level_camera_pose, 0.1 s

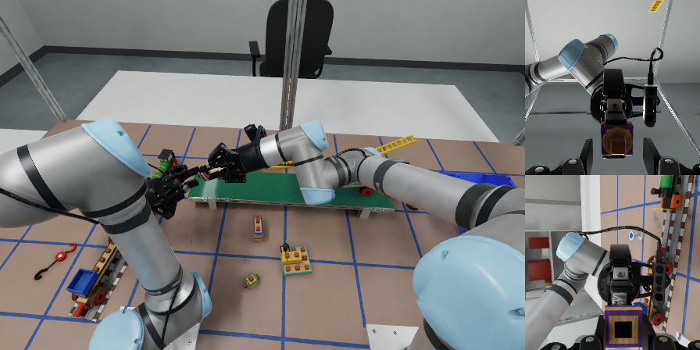R -143 542 500, -90 43 -2, 43 90 -2, 31. L -177 559 500, 90 -43 5, -3 5 100, 48. Camera 897, 1 74 67, 100 -1 0
R464636375410543498543590498031 L456640375590457505497505600048

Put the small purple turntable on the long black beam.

R464636375409542498542591498000 L458639375590457505496505600047
